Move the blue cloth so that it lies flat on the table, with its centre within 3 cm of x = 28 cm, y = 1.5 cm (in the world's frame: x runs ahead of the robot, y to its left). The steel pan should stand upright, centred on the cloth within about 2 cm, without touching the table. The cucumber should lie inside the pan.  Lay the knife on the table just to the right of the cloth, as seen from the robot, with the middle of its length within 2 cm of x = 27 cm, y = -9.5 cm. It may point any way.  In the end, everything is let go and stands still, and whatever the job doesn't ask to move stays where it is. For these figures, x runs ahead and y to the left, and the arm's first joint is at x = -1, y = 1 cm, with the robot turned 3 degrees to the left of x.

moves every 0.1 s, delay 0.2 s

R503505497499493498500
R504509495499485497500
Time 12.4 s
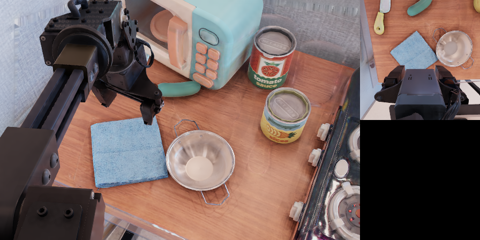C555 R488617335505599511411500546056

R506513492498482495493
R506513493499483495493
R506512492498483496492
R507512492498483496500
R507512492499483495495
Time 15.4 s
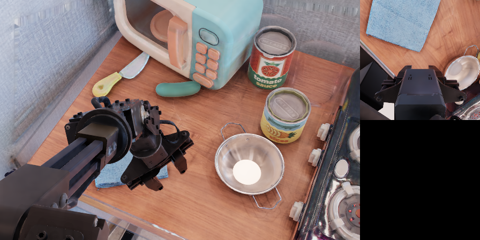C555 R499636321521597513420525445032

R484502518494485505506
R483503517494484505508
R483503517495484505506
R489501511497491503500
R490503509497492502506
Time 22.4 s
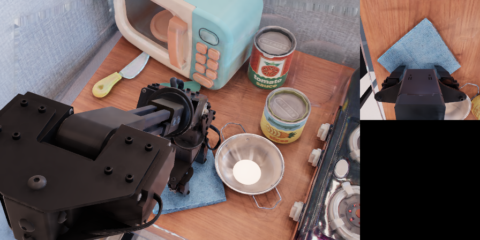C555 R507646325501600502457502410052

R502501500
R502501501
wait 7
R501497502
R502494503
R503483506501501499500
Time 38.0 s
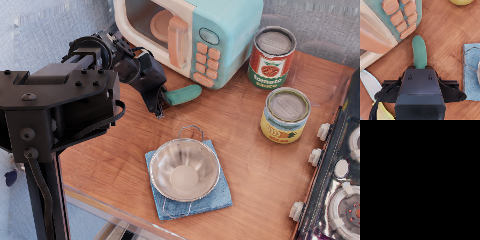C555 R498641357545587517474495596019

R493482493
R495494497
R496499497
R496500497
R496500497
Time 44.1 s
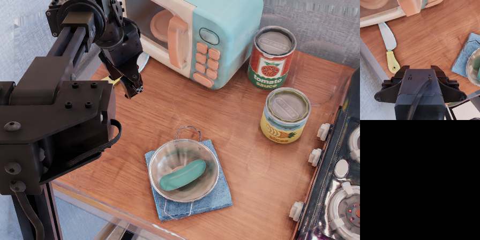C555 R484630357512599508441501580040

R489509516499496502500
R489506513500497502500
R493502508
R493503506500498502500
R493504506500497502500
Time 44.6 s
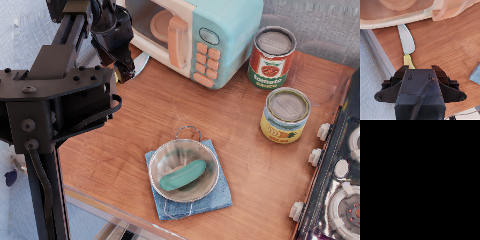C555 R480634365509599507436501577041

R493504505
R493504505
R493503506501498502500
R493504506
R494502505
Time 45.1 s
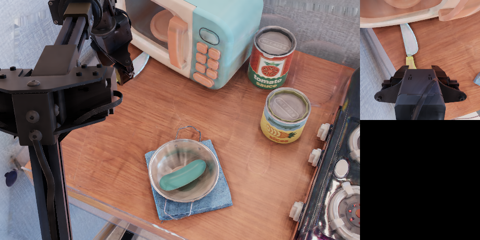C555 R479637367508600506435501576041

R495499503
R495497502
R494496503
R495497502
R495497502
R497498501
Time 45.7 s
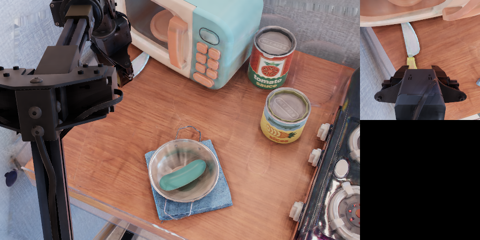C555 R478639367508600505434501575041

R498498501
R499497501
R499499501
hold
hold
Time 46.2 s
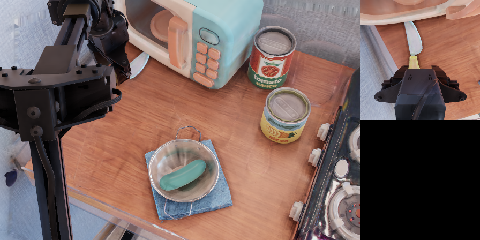C555 R477639368507600506434500575041

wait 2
R500510499499499500500
R501518500500498500500
R502522499
R502522498
R503519497
R502516496
R502510497498500500460
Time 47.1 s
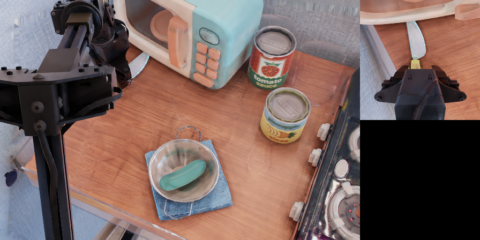C555 R477645369507600507432499573041

R503506497498501500460
R502504497499501500473
R501504497499501500477
R502504498499500500477
R502504497499500500477
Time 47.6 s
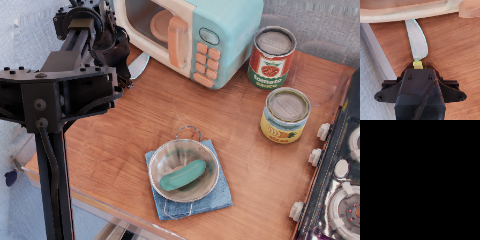C555 R477647369506600507432500573023

R498503491499494500490
R493502484499488500490
R490502480498484499490
R487503477498482500490
R484502476498481500490
R485502477498483500490
R491502485498491500490
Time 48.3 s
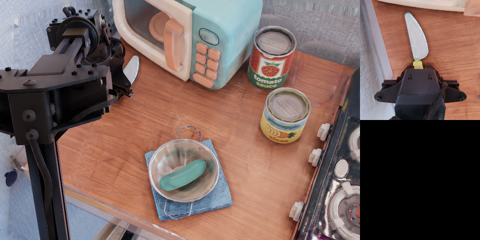C555 R475647362505599509416499555023

R494495489
R494487490
R495480494
R496476497
R498482501
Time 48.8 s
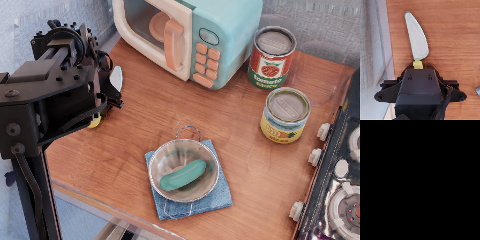C555 R471646356504600507410501544023

R499492502
R499496501
R499496501
R499497501
R499497501
R499496501
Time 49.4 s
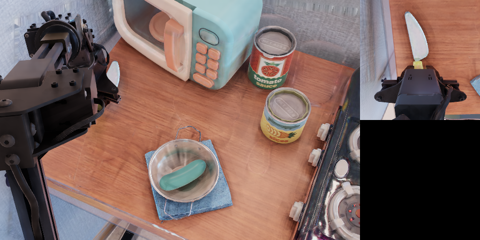C555 R471642355504600506410501544023

R499497501
R499498501
hold
hold
R510502498
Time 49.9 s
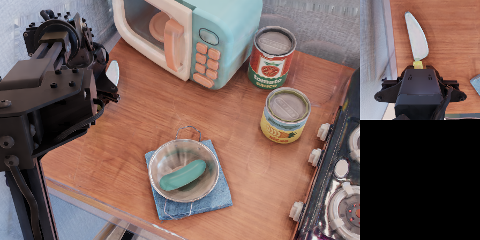C555 R471642355504600506410501544023

R520503496
R526504494
R528505493
R519504496500502500490
R515503499
R514504500
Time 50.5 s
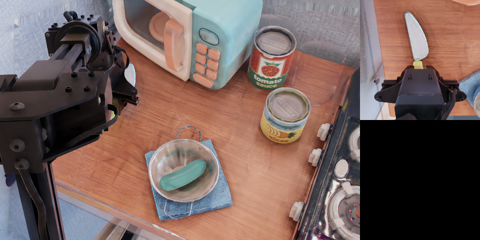C555 R478642354504600505410501544023

R516504501
R513504501
R509503502
R506502503
R507502504
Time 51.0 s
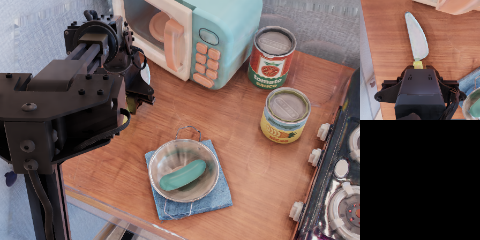C555 R484642354504600506410501544023

R508503506
R508504505
R506503504
R504504501
R503504499
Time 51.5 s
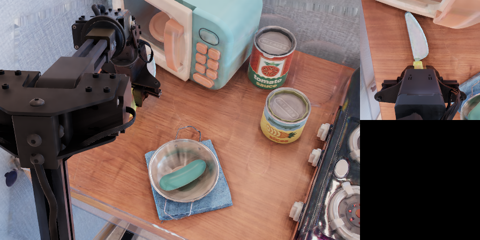C555 R486641357504600509410500544023

R503503499
R502503499
R502503499
R502502499
R501502499
hold
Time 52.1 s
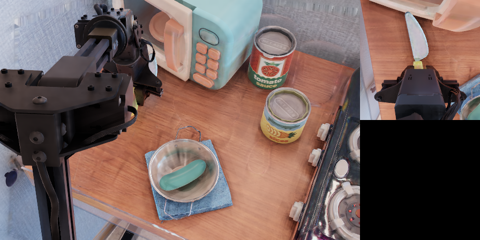C555 R486642358504600509410500544023

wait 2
R502500502
R504501505
R505500507
R504500504
R502499502
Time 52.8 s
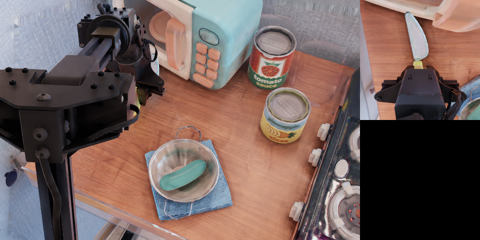C555 R487642359504600508410500544023

R501499502
R502499502
R502500501
R502500501
R502499501
hold
R495490494
R489480486
R491475472
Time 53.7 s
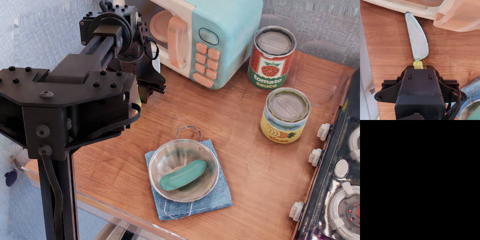C555 R488642359504600508410500543023

R496471462
R508483463
R518493469
R524499471
R516499480
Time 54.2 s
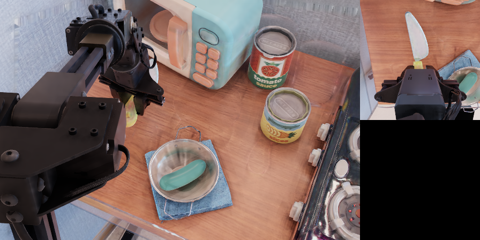C555 R487633347504600508410500544023

R515499480
R519500476
R524499471
R515498481
R515499481
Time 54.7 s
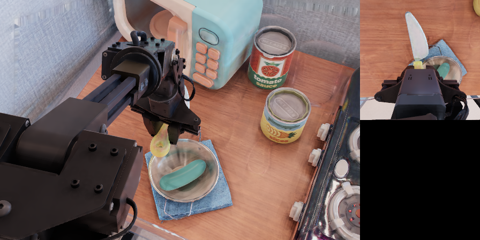C555 R500633334504600505410501543023

R519500476
R524500472500500500490
R515499481
R515500481
R519501476
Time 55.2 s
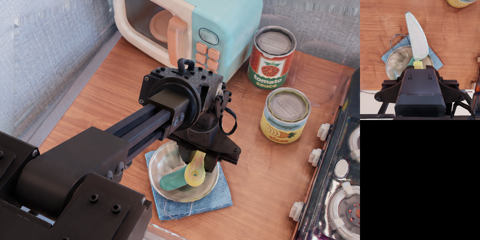C555 R511633323504600505410501543023

R523500472
R514500481
R514501482
R518503478
R518503477
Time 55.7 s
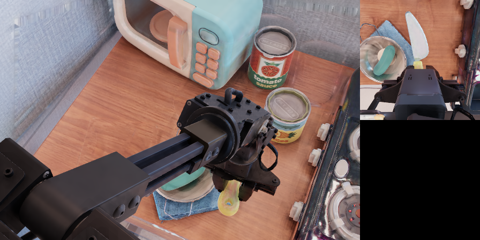C555 R521633314503600505410501543023

R510512486500500500490
R503520493
R499521495
R497515496
R496511498
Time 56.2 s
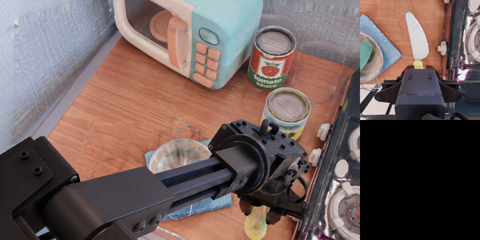C555 R529637307505600507410502543023

R497511500
R496512499
R495511498
R495509498
R495509499
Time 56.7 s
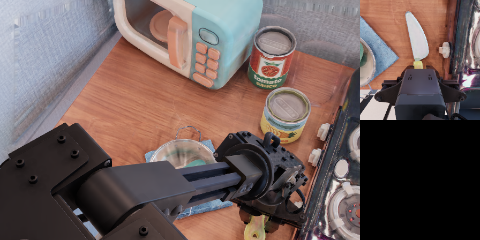C555 R529642307505600507410501543023

R496509499
R496509499
R496506499500499501514
R496503499500499501514
R496502499499499501511
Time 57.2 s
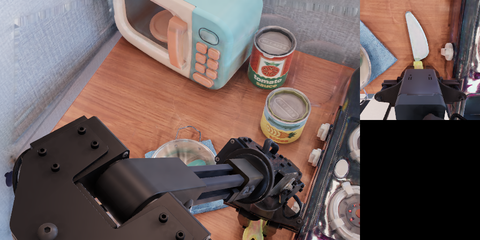C555 R529645307505600507410501543023

R496502499
R496502498
R496502499
R497502499
R497501500
hold
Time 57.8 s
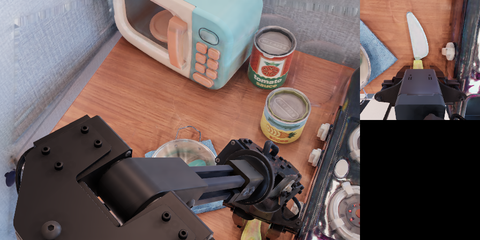C555 R529646307504600507409501542035

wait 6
R500487499
R500473497
R500461498
R501455499
R504458501502500497500
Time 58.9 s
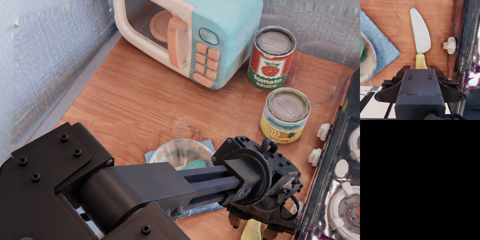C555 R527641305501600505409499542035

R504464501502501497500
R504479501
R504491501
R502497500
R503496501
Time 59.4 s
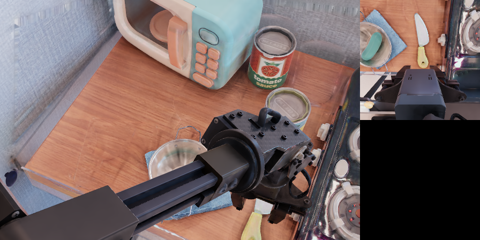C555 R527627305502600507409499541035

R503497500
R503497500
R502497500
R502498500
R501498500
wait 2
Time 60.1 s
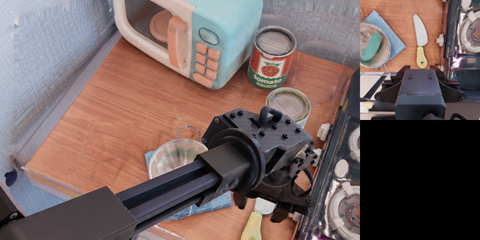C555 R527626305503600507409500542035

hold
hold
hold
hold
hold
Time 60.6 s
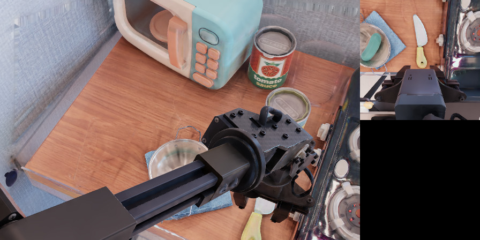C555 R527626305503600507409500542035

hold
hold
hold
hold
hold
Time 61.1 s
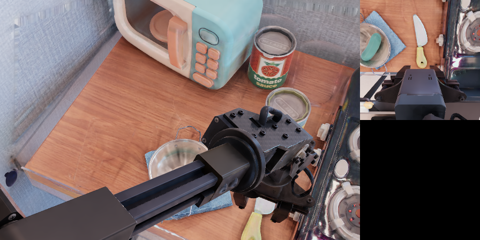C555 R527626305503600507409500542035

hold
hold
hold
hold
hold
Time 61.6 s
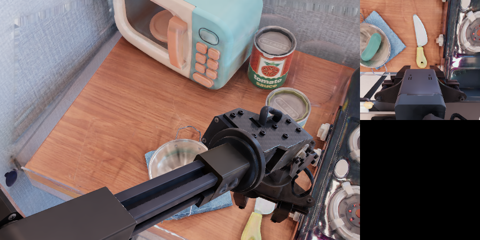C555 R527626305503600507409500542035

done
